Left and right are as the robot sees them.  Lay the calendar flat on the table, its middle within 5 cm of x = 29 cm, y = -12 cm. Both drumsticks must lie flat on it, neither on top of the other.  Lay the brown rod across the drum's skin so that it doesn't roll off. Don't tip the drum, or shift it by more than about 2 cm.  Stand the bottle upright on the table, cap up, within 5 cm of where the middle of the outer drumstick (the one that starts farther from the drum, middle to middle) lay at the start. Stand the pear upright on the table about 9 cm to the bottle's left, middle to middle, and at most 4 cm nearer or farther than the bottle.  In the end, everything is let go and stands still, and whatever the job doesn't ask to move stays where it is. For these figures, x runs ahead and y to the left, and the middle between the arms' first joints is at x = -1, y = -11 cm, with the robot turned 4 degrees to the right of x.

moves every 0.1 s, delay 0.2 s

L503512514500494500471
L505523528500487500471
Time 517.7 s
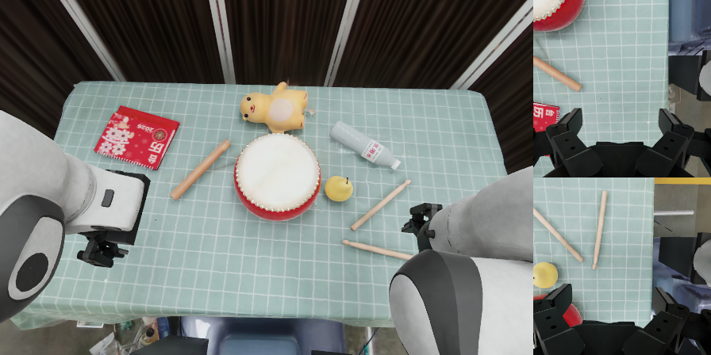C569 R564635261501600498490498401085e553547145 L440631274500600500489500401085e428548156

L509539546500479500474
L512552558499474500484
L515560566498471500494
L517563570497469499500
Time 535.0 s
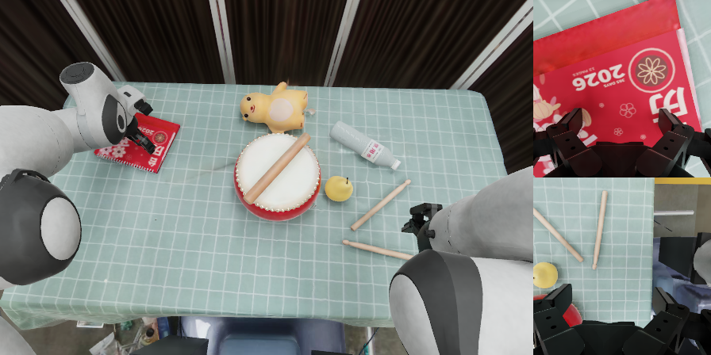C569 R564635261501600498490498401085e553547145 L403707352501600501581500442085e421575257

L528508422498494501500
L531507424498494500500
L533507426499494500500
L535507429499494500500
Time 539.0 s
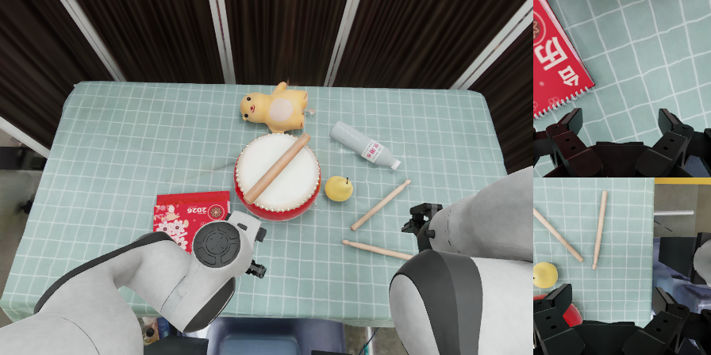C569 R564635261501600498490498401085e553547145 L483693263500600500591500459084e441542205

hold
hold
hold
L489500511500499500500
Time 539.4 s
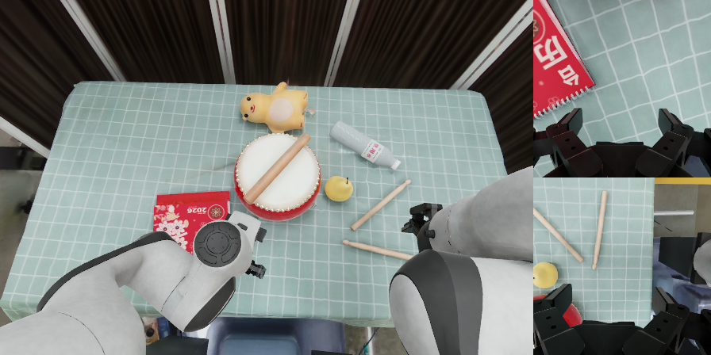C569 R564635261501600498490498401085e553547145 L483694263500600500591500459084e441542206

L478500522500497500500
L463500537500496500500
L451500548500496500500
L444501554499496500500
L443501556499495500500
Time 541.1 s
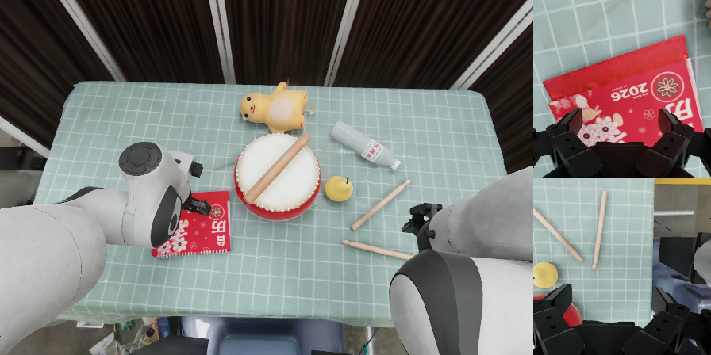C569 R564635261501600498490498401085e553547145 L447694298498600500597502474084e441546221

hold
hold
hold
hold
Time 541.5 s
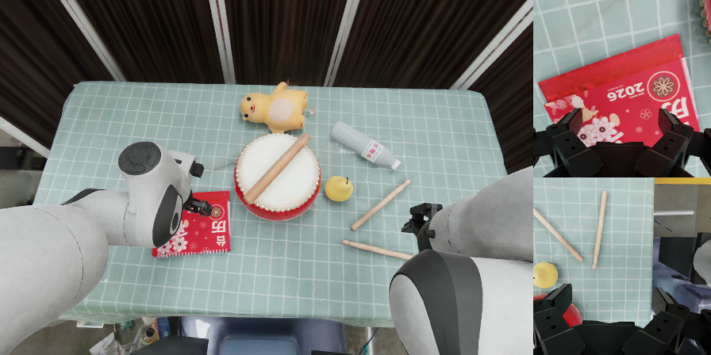C569 R564635261501600498490498401085e553547145 L448694298500600500596500473084e441546221

hold
hold
hold
hold
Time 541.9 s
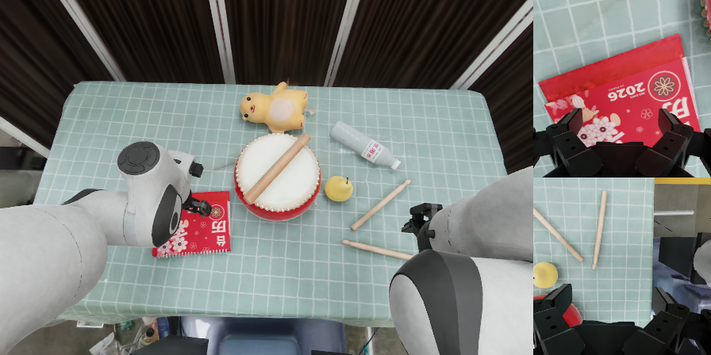C569 R564635261501600498490498401085e553547145 L448694298500600500596500473084e441546222

L500513500
L499526501
L499533501
L497536503
L497533505
L498528506
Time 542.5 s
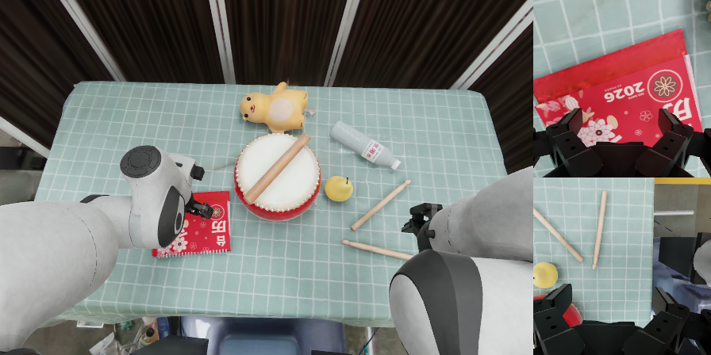C569 R564635261501600498490498401085e553547145 L448699297501600498596498474084e443548225

L498524507
L498521507
L498515506
L498511506
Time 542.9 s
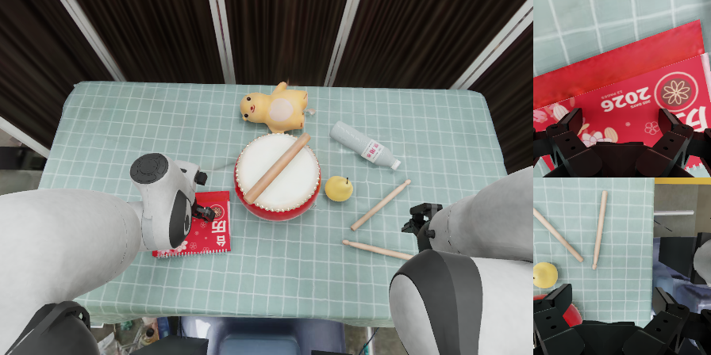C569 R564635261501600498490498401085e553547145 L448707297501600498596499474084e446552232

L498510505
L498510505503500502500
L498510505503500502500
L498510505502500502500
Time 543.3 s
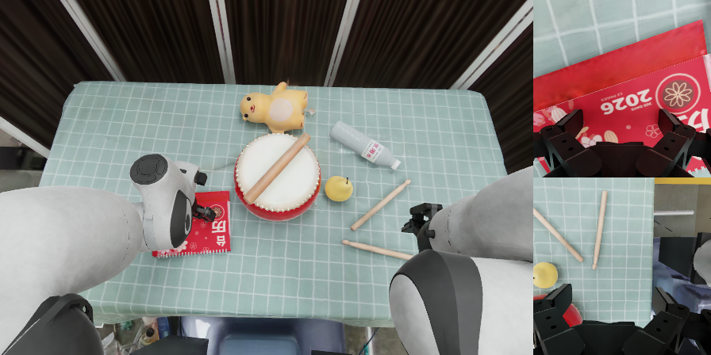C569 R564635261501600498490498401085e553547145 L448707297501600498596498474085e446553233

L498510505502500502500
L498510505502500502500
L498512505502500502500
L498514505502500502500
L500514497502501502500
L503513489502503502500
L507513480502504502500
L510512470502505502500
L515511460501506501500
L518510452500507501500
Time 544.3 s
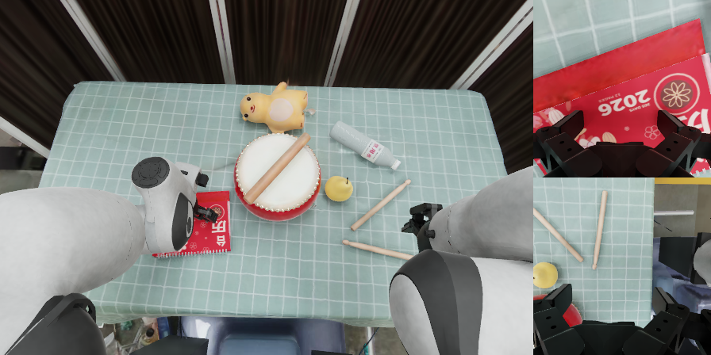C569 R564635261501600498490498401085e553547145 L449708296501600500596499472085e446553233

L523507447499508501500
L526503446500508501500
L530499449501508501500
L533498450501508501500
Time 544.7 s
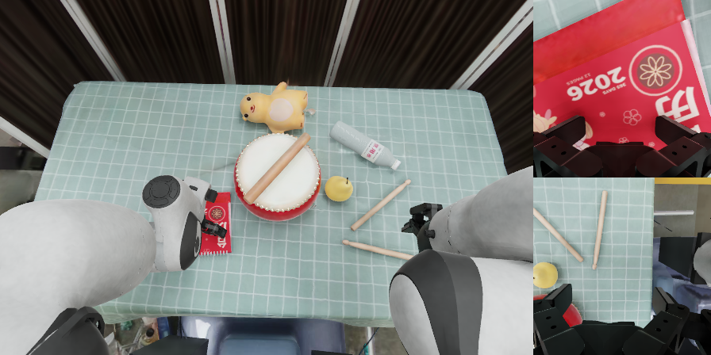C569 R564635261501600498490498401085e553547145 L454711287501600499594499466085e448553232

L537498452501508501500
L540498456501507501500
L542498462501505501500
L544498466502503501500
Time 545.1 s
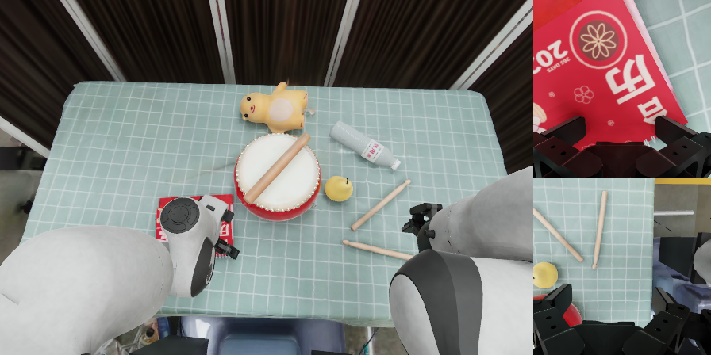C569 R564635261501600498490498401085e553547145 L464711276501600499590499456084e451551227

L544498472
L544498476
L530483482
L500500500500500500500
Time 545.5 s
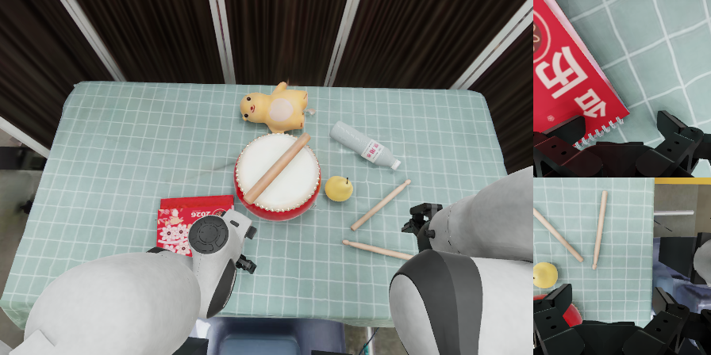C569 R564635261501600498490498401085e553547145 L477711268500600499587499451084e456550223

L500500500
L496503500
L496503500
L496503500
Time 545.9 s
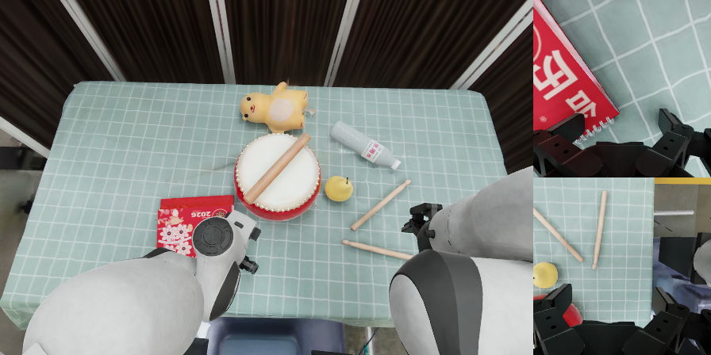C569 R564635261501600498490498401085e553547145 L478710267501600499587499451084e456550222

L496503500
L489485497500499501500
L482468493500497501500
L469457512500491501500
L462449529501484499500
